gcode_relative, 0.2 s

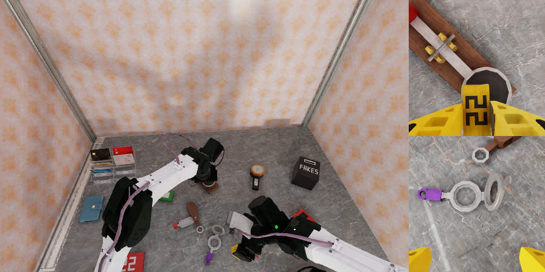R 167 -109 83, 20 54 -81, 92 -39 -3, 73. L 408 -15 81, 36 -10 -93, -8 -99 7, 22. Camera -49 8 800, 69 -3 -72, -6 -100 -1

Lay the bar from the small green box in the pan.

T1 G91 G1 X0.0 Y0.0 Z0.0 A0.0 B0.0 C0.0 S73.1
T2 G91 G1 X-1.0 Y0.0 Z-2.5 A0.3 B0.3 C-0.3 S15.9
